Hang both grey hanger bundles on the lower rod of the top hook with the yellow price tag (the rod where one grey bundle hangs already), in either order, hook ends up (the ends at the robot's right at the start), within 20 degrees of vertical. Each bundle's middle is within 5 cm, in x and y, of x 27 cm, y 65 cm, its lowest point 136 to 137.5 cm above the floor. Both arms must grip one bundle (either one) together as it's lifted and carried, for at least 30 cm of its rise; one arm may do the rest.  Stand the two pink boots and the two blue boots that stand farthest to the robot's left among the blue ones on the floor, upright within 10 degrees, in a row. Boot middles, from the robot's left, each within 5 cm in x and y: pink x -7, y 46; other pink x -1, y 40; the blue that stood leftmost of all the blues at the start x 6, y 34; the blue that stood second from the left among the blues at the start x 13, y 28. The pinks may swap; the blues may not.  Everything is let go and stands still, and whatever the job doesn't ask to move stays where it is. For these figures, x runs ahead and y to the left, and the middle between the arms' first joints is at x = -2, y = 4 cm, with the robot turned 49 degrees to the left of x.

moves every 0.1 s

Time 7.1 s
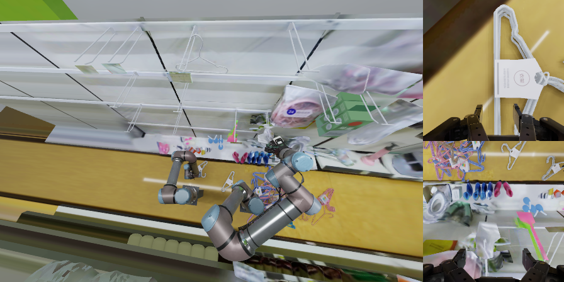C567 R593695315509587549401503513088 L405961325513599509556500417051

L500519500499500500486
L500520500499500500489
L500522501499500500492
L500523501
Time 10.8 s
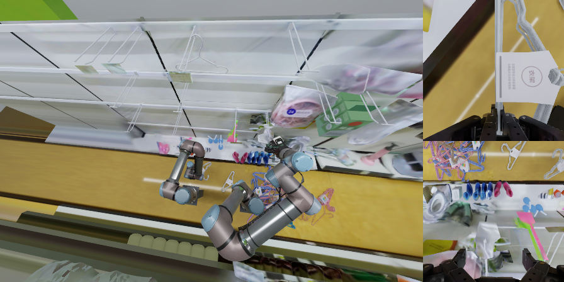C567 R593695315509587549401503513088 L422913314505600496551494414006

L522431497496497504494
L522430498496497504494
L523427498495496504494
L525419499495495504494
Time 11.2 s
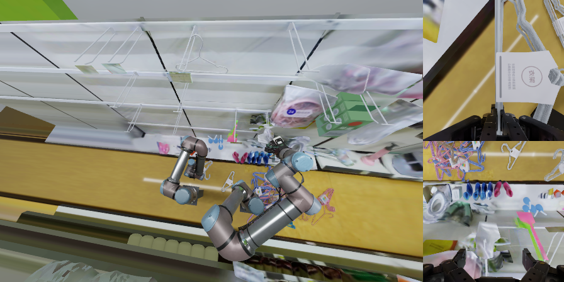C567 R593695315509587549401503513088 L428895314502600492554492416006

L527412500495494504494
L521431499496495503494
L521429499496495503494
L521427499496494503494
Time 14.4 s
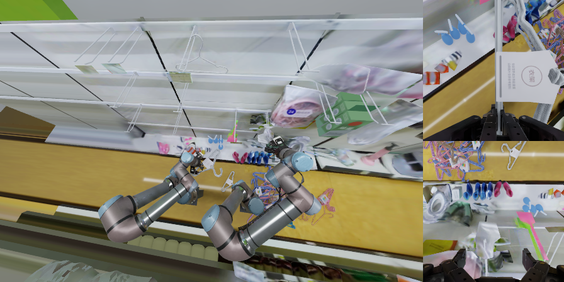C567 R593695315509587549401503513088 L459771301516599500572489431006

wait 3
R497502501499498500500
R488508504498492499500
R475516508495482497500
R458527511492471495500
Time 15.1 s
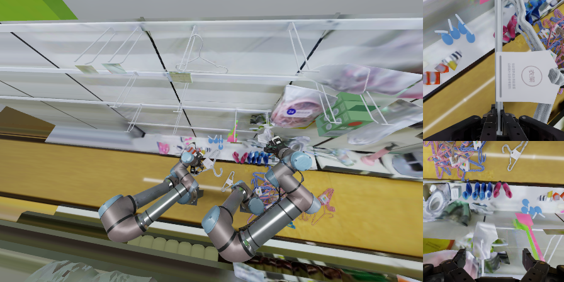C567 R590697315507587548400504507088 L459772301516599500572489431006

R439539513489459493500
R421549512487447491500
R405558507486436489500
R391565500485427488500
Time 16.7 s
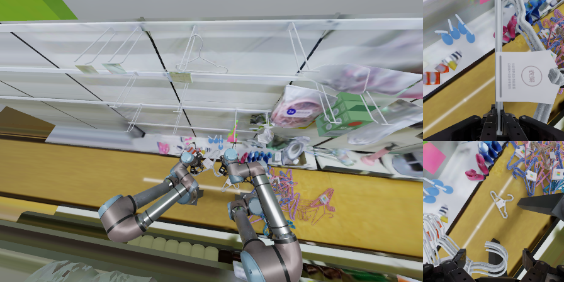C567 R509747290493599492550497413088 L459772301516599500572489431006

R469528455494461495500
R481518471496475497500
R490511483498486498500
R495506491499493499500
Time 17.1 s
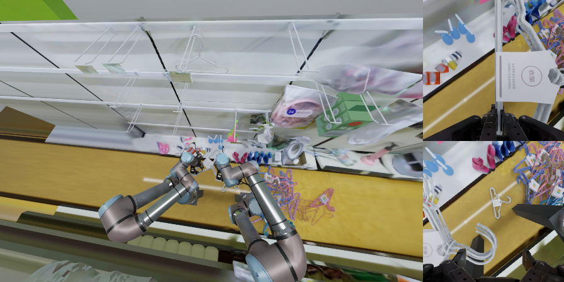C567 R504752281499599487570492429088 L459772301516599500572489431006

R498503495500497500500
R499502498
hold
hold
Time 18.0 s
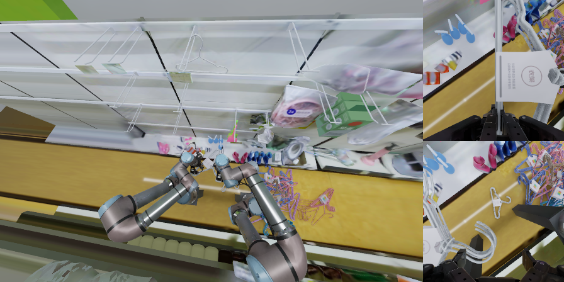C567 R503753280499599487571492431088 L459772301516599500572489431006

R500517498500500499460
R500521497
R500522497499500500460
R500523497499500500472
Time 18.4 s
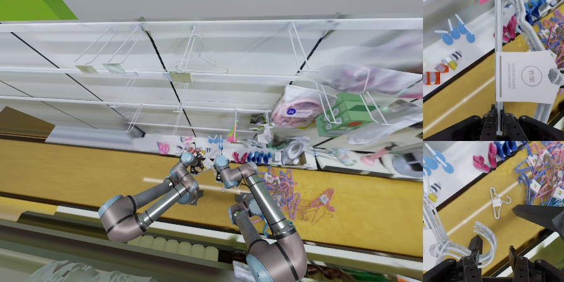C567 R503757280499599487572492431049 L459772301516599500572489431006

R500523497500499500487
R500524497500499500489
R500525497500499500494
R500523497
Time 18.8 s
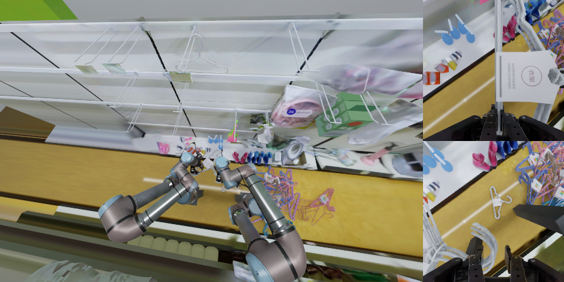C567 R503763279499599487572492431037 L459772301516599500572489431006

R500518498
R500512499
R500507499500500500463
R500503500500500500463
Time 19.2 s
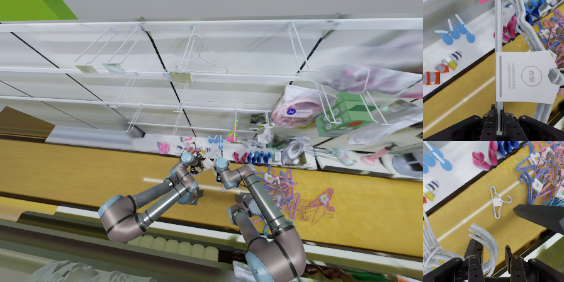C567 R503766279499599487572492431037 L459772301516599500572489431006

R500502500500500500463
hold
R500500500500500499471
R500500500500500499486
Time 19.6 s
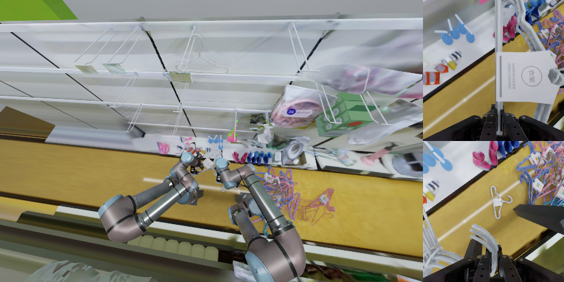C567 R503766279499599487572492431010 L459771301516599500572488431006

R501500499499500499490
R501499500500500499490
R501499500500500500490
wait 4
R504490506 L502491505501499500494
R507482513501498499490 L504482510502498500494
R513465525503496499490 L509465520503496500494
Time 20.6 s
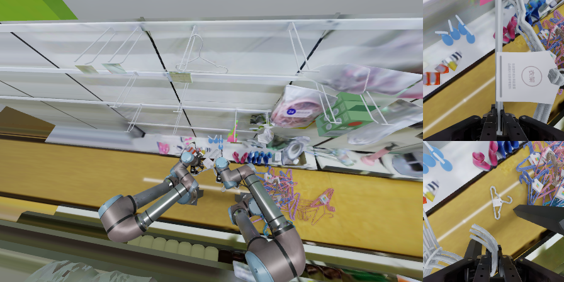C567 R503765280499599487572492432010 L460770302516599501572489432006

R518451536505494499490 L513450528505494500494
R522440545506493499490 L516439534506493500494
R524433550507492499490 L518432538507492499494
R525430552507492499490 L519428540507491499494
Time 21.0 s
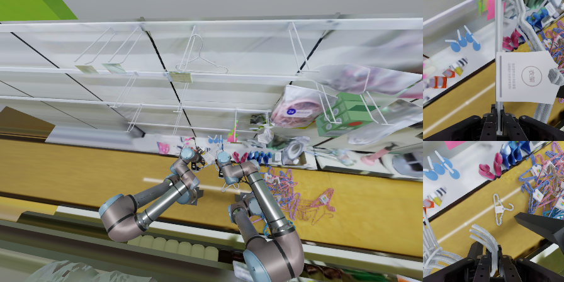C567 R507755288500600491576494435010 L463759308516599505575491434006

R520445541505493499490 L514444531505493499494
R520444541505493499490 L515443531505493499494
R520443542505493499490 L515442532505493499494
R522437547506492499490 L517436535506492499494
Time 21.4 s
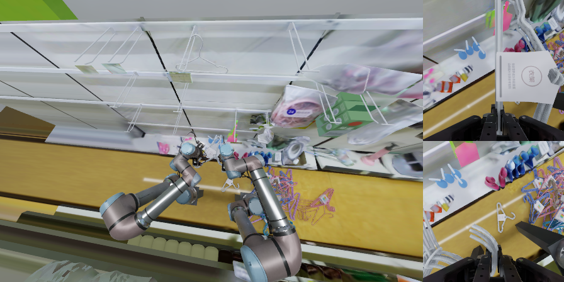C567 R513739300502600496580497440010 L467742317516598512579494439006

R523432551507492499490 L518431538507492499494
R524429553507492499490 L519428540507492499494
R519445541505494499490 L515444531505494499494
R519444542505493499490 L515444531505493499494
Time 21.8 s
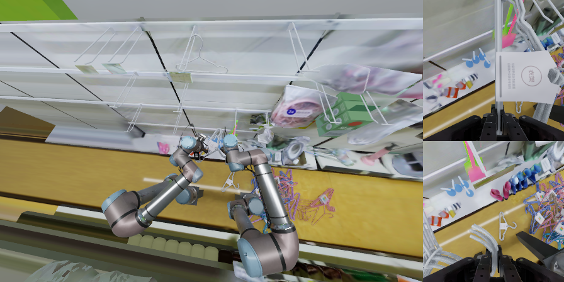C567 R518723312503600502584499445010 L471727326516597518583497444006

R519443543505493499490 L516442532505493499494
R521437548506492499490 L517436536506492499494
R522432551507492499490 L519431539507492499494
R523428554507491499490 L520428541507491499494
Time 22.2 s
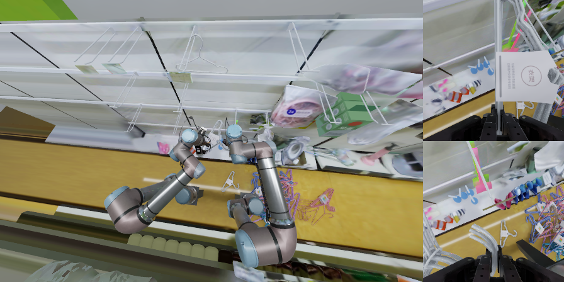C567 R522709323503600507587501450010 L475712335515596523586499449006

R517444541505493500490 L515444531505493499494
R518443542505493500490 L516443532505493499494
R518442543505493500490 L516442533505493499494
R519436548506493499490 L517436536506493499494
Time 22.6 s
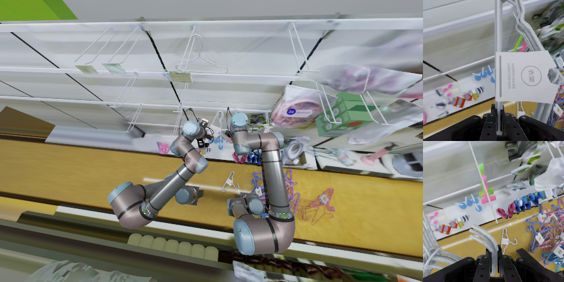C567 R527695334503599512590503456010 L479698343514595529589500455006

R518440545506493499490 L516440534506493499494
R516445540505494499490 L515446531505494499494
R511461528504496500490 L510462521504496500494
R507475518502497500490 L507475514503497500494
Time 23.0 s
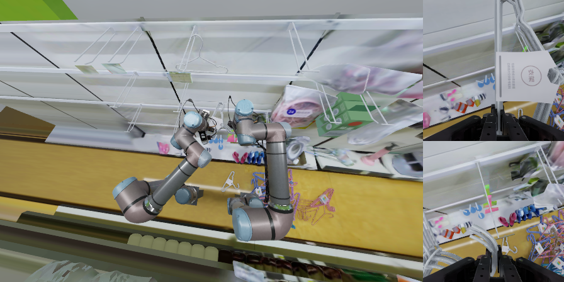C567 R531682344503599516592504461010 L482685350513593533591502459006

R504486509 L504486507
R502492504 L502493503
R501496501 L501497501
R501497500
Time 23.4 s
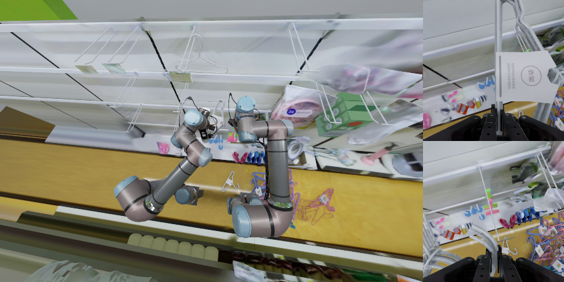C567 R531680346502599517592504462010 L483683351513593535592502461006

hold
hold
hold
hold
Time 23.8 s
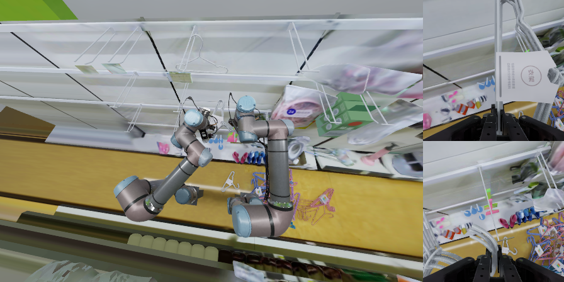C567 R531680346502599516592504462010 L483683351513593535592502461006

hold
hold
R500500500500500500531
R500500500500500500531
R500500500500500500531
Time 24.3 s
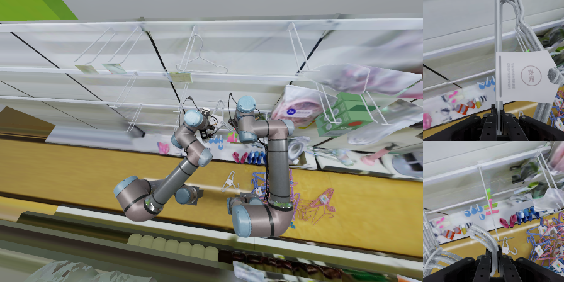C567 R531680346502599516592504462012 L483683351513593535592502461006

R500500500500500500531
R500500500500500500526
R500500500500500500511
hold
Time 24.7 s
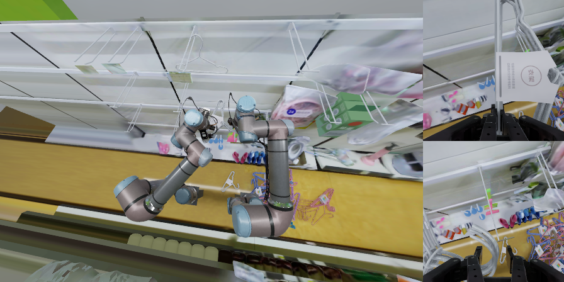C567 R531680346502599517592504462041 L483683351513593535592502461006

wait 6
R499491498
R499481497
R499467494
R499458493
R511447489
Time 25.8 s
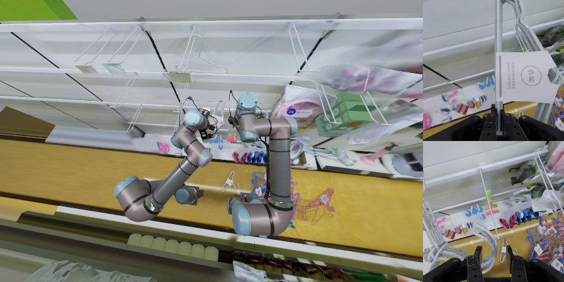C567 R531673345502599517592504462041 L483683351513593535592502461006

R524439486
R536433484
R543430482
R535446485
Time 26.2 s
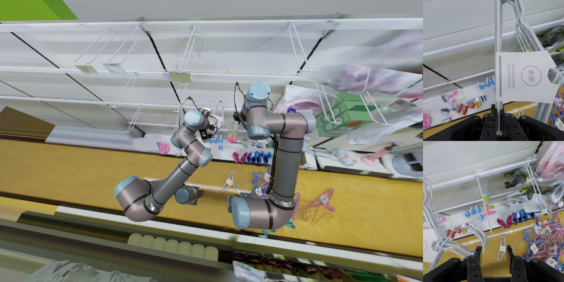C567 R538657341502599517592504462041 L483683351513593535592502461006

R525464489
R514480494
R507491497
R503496499
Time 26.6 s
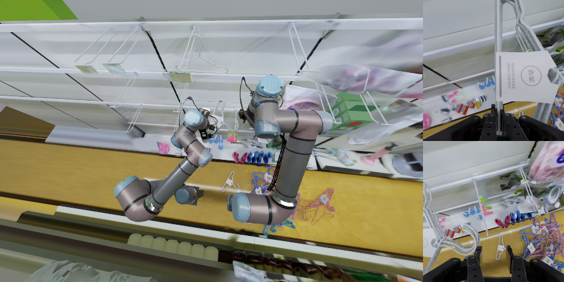C567 R543650339502599517592504462041 L483683351513593535592502461006

R501499500
hold
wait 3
L503492507504496494494
L506485513509492489494
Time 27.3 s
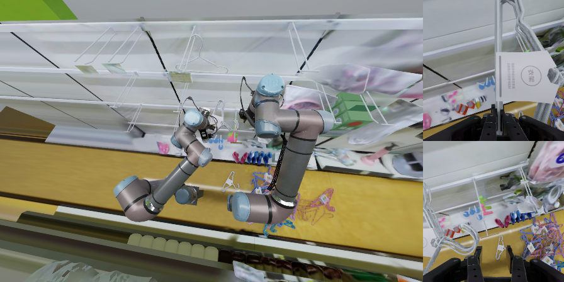C567 R543650339502599516592504462041 L483682352514592536592501461006

L508478519513488484494
L509474523516485480494
L510472526517483478494
L510471527518483477494
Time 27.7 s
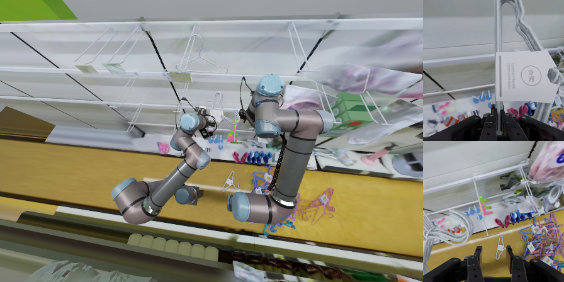C567 R543650339502599516592504462041 L485676357522584549596492472006

L510470529518483477494
L510470529518483477494
L510470530518482477494
L509470530518482477494
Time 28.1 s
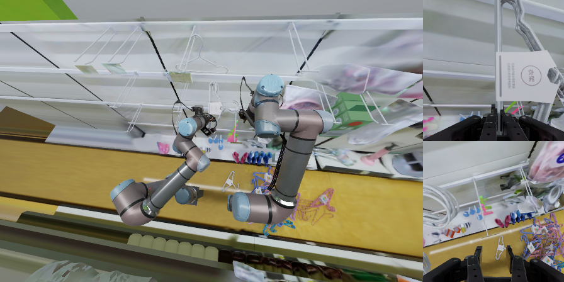C567 R543650339502599516592504462041 L488669364529571565596477483006

L509470531518482477494
L508470531518482476494
L507470531518483476494
L507472531518483476494
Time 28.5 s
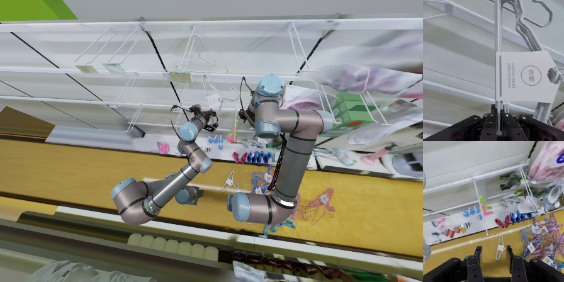C567 R543650339502599517592504462041 L490661372530554579591460492006

L506472531518483476494
L506472531518483476494
L505472531518483476494
L504472531517483476494
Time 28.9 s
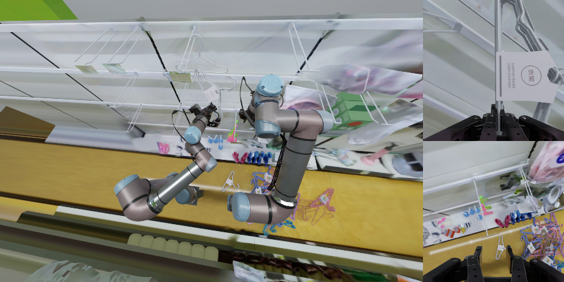C567 R543650339502599517592504462041 L491654379527535590582444497006

L503472530517483476494
L503473530517483476494
L502473530518483476494
L502472530518483476494
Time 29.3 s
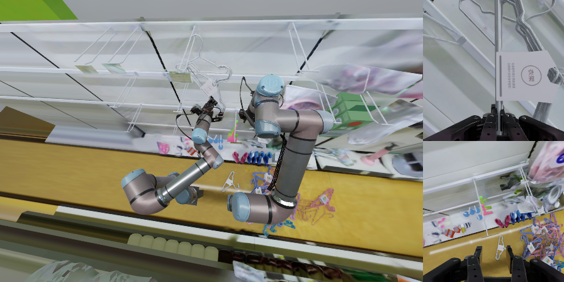C567 R543650339502599517592504462041 L492647387519517597570429499006

L501472530518483476494
L501473530518483476494
L500473530518483476494
L500474531517483476494
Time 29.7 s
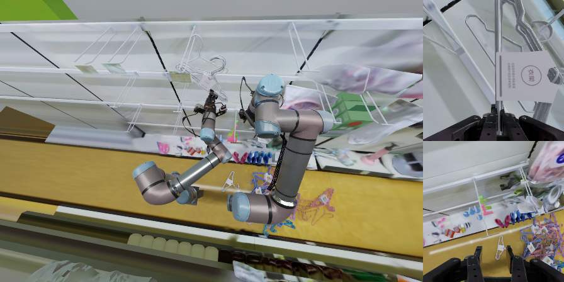C567 R543650339502599517592504462041 L492640394506499600555417495006

L500481523513487482494
L500489516509491488494
L500495509505495493494
L501499504502498497494
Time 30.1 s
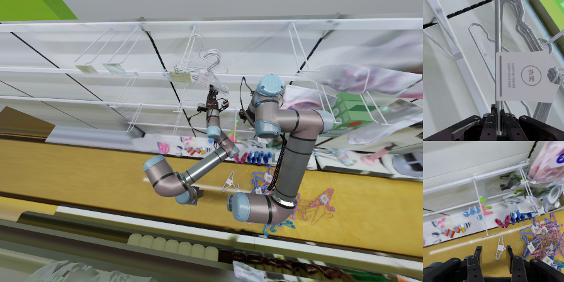C567 R543650339502599517592504462041 L491636399497489599545411492006

L501500502
hold
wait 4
L495494502
L491487504
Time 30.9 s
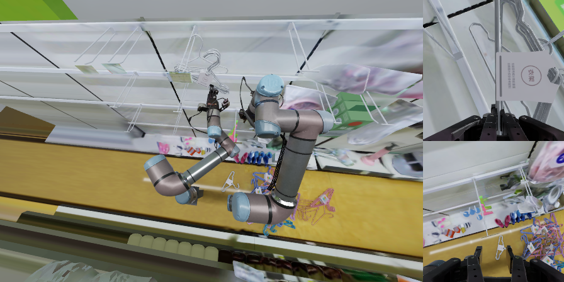C567 R543650339502599517592504462041 L492636399496489599544411492006

L485478506500499500494
L479470507
L476467507
L474466508500498499494
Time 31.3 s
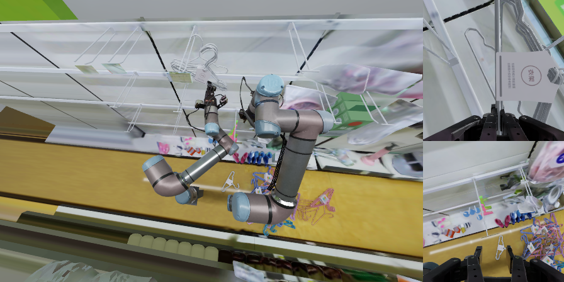C567 R543650339502599517592504462041 L488630401496490599545411493006

L474474506
L474482505
L474490504
L474496503
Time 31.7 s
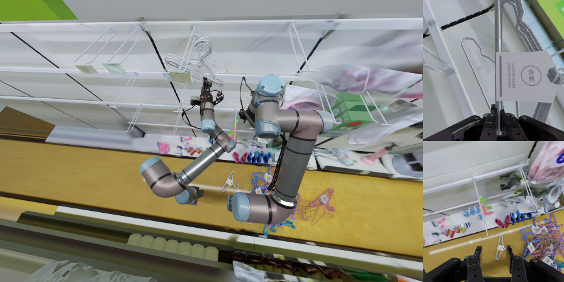C567 R543650339502599517592504462041 L482626403494490599544410493006

L476503502500500498494
L478508502500500496494
L482509501499500495494
L491508500499500490494
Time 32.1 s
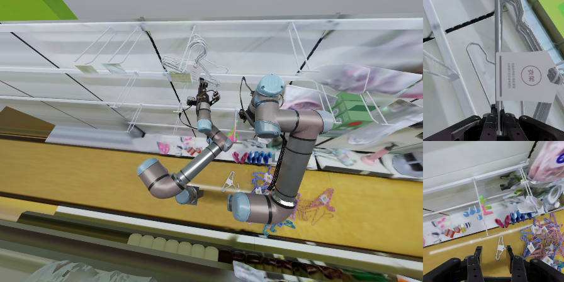C567 R543650339502599517592504462041 L477627403494490599542409493006

L499507499498500486494
L502505499499500488494
L506503498499500487494
L509501497499500488494
